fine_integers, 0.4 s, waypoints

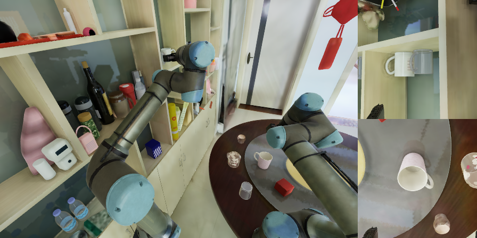R 374 -376 413, 47 -3 -88, 3 100 -1, 88. L 431 159 828, 87 46 -17, -47 89 0, 87. Camera -338 -2 977, 82 19 -55, 17 -98 -9
37445,-37608,41278,371,26541,-297,8760,43096,15886,82825,-4181,17084,3577,8698

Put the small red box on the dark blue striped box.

36816,-43745,26400,-3455,27382,696,8760,43100,15887,82842,-4179,17086,3581,8760
